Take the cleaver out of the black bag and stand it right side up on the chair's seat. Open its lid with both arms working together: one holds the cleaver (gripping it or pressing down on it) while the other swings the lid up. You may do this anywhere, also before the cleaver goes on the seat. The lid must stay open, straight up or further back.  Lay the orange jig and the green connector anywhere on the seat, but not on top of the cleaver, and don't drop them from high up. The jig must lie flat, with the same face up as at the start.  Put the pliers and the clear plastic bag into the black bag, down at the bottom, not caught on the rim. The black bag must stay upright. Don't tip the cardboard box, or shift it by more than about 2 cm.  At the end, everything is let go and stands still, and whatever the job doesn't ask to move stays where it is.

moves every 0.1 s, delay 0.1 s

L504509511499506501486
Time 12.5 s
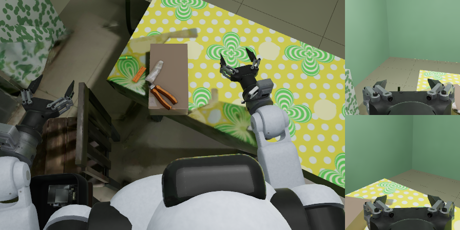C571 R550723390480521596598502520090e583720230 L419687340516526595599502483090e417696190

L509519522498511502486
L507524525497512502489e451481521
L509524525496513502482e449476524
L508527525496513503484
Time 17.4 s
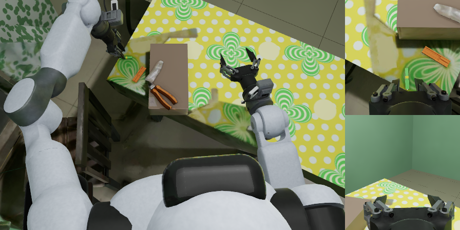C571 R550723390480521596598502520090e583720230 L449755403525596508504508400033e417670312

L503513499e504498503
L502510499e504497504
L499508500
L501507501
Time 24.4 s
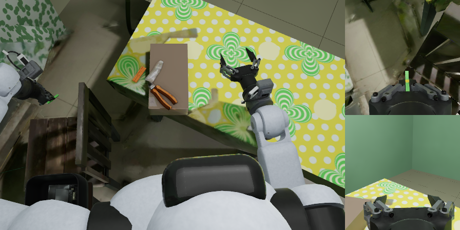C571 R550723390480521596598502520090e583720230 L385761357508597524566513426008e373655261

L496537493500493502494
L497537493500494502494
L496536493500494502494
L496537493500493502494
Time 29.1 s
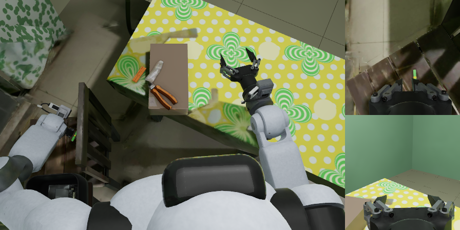C571 R550723390480521596598502520090e588718231 L379823345484595526587526459020e391689268

Re513496503 L505475502501504498508
L504469496500506498508
L499462495500507499506
L503475497500505499500
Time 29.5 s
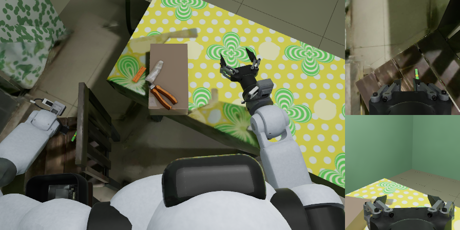C571 R550723390480521596598502520090e591717231 L379811345487595527585525454027e384681264

L505476496500505498507
Re508497502 L505470493499507498507
Re509497502 L499462493500507498505
L503474496500505498500
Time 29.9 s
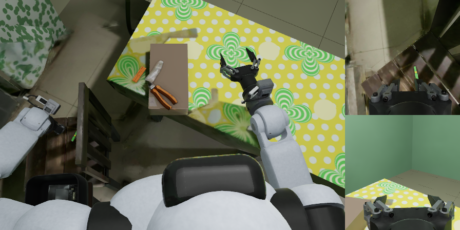C571 R550723390480521596598502520090e592717231 L379800343491596527581523447033e378671259

L503475495500506499507
L505470493500507498507
L500463493500507498505
L502474496500505499500
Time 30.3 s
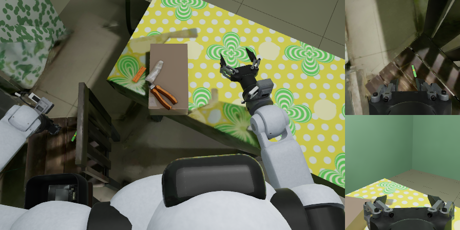C571 R550723390480521596598502520090e593716232 L379788340495596527577521440039e373662254

R489499491501495500500 L503474496500506499507
R478498483501490499500 L504469492500507498507
R473499477501488499500 L499462493500507498505
R481498484501491499500 L502475496500505498500
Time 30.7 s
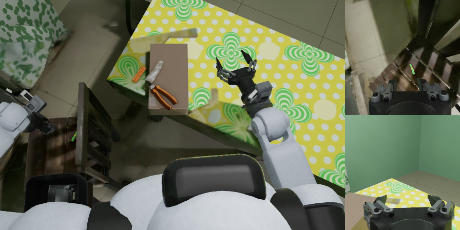C571 R544722386472520594596501529090e596715230 L379776337499596527572519433046e370654249

R482500484501491499500e515491497 L503474498501505498507
R477499481502489499500 L503469494500507498507
R473500477501488499500 L499461494500508499505
R482500484500492499500 L502473498501505499500
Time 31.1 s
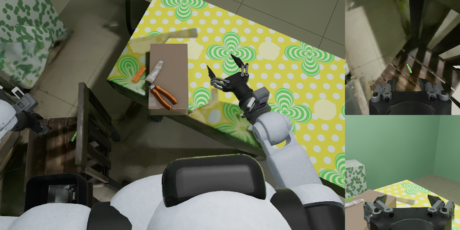C571 R535721379459518589591499542090e602711229 L379765335504597526566517427052e369646244

R482499484501491499500 L503474497501505499508
R476498480502489499500 L503469493500507498508
R473499477501488499500 L500461495500507498505
R481500484501492499500 L500473498501505499500
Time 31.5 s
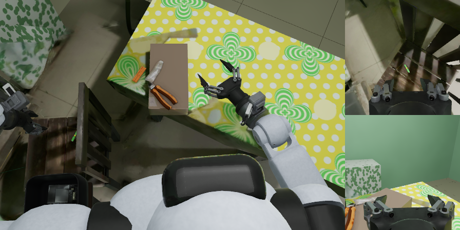C571 R525720372446517583584497555090e607708229 L379753332508597525560515421059e368640239

R482499485501492499500 L502474498501505499507
R477499480501489499500 L502469492500507498507
R474497478502487499500 L500461495501507499505
R482498485502491499500 L500473497500505499500
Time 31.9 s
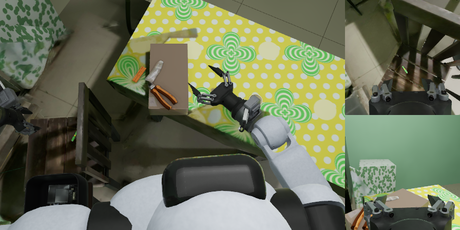C571 R516720365435517575575495566090e610707230 L379742330512596524553514416065e369635234

R481499485501491499500 L503476495500506499507
R475499479501488499500 L503472489500507499507
R473498477502487499500 L502467488500507499505
R472498477502487499500 L505473484500508499505
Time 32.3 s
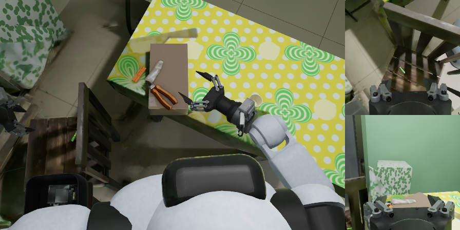C571 R506719357425516564564493577090e612705234 L379731326516596522546512412072e369630229

R472498477502487498500 L508478480500508500500
R472498477502487498500 L508480477499507500500
R472498477502487499500 L510485479499507500500
R472498477502487499500 L509491479500506500500
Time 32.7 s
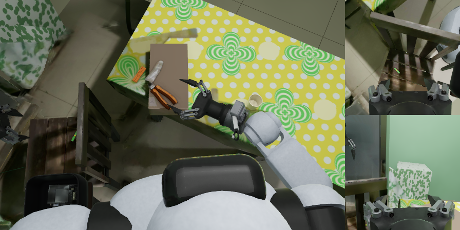C571 R494717348414516549548490587090e614705239 L381722318518597519536511408075e371624222

R473499478502487499500 L510494479499505500500
R473498478502487499500 L512497472498505500500
R472499477502487499500 L515499467498507500500e511473485
R472498477502487499500 L515501464498507500500e513471484
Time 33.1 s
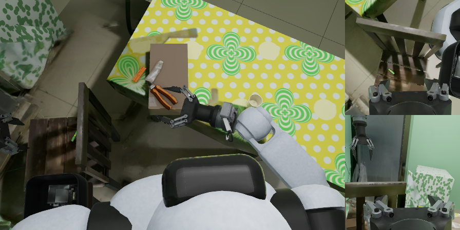C571 R483717338407516533531487594090e613707247 L385720309519597517529511405075e374618216

R472498478502487499500 L515501464498507501500
R472498478502487499500 L516502463498507501500
R473499478502487499500 L517503463498507500500
R473499477502487498500 L517503464498506500500
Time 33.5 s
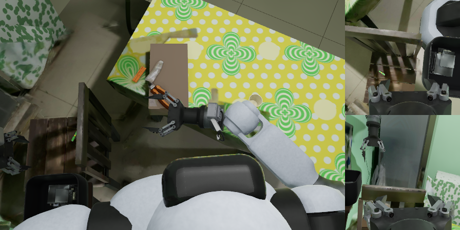C571 R471715328402516515512484598090e609710256 L390720295519597513519509402075e380608209

R472499477502487498500 L516502464498506500500
R472498477502487499500 L516502464498507500500e518475490
R474499479502488499500 L515502465498506500500e517475492
R477499482501489499500 L514502468497505501500
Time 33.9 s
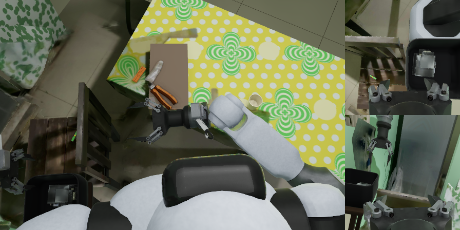C571 R459715319402518497493481598090e602712265 L395721282519598510511508401075e386600203

R481499485501491499500 L512501474498504500500
R485500489501493499500 L511501480499504500500
R488501490501494499500 L508501483499503500500
R493501495501497499500 L507500490
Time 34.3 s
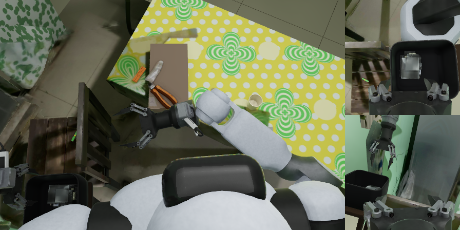C571 R452714313403519485481479596090e597714272 L398722273519598507505506400075e391595200

R496501497 L504500492
R498501498500499500500 L504500492499502500500
R497500498 L505500491
R498500498 L505500491
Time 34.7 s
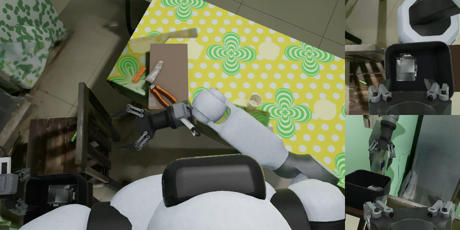C571 R450714312403519483479479595090e595714274 L400722270519598506503505400075e392593199

R498500498500499499500 L504501491500501500500
R498500498 L504501492500502500500
R498500498500498500500 L504500493
R498501498 L503499496
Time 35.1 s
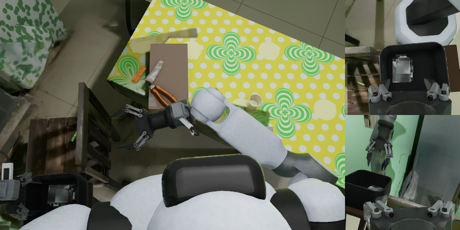C571 R450714311404520482478479595090e595714275 L401722267519598505501505400075e394592198

L501499498e501496503
Le500496504
hold
hold
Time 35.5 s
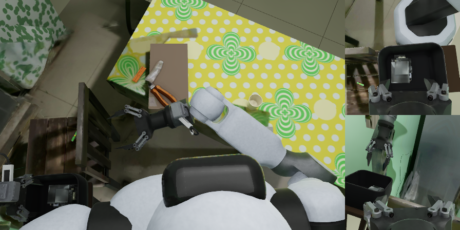C571 R449714311404520481477479595090e594714275 L401722266519598505501505400075e394591199

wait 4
L509512505
L516524510
L524530509
L516532505
